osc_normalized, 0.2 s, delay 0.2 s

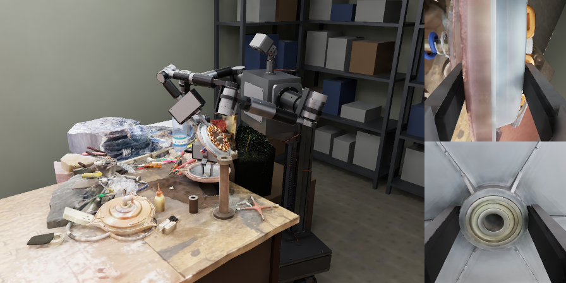R 364 44 34, 0 -1 -100, 75 -66 1, 40. L 432 203 343, -54 41 -74, -58 45 68, 31. Camera 952 1739 866, -32 -88 -34, -94 34 0

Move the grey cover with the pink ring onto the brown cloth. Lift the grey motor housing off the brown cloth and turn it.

[-0.003, 0.010, -0.031, -0.003, -0.007, 0.024, 1.00, -0.001, -0.003, 0.000, 0.000, 0.000, 0.000, 1.00]
